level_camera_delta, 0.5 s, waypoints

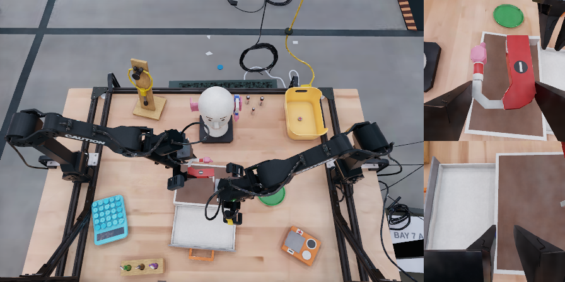R 18 923 210, -52 85 1, 8 4 100, 20. L -72 889 301, 64 77 -5, 2 -8 -100, 64. Camera 1031, -1 91 40, 100 1 0

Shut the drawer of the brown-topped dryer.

R469511429500500499490 L500433537486485499459
